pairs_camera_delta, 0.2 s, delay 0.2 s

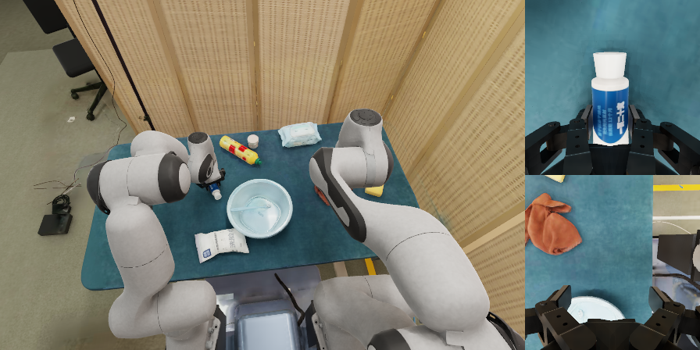R 240 42 934, 2 53 85, 4 85 -53, 85. L -221 47 1297, 2 55 83, -91 36 -22, 37. Camera 1126, -1 -55 -83

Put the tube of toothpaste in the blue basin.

L: position x=+1 y=-22 z=-39 rotation rx=-0.2 ry=-1.7 rz=-1.6 grip=-37
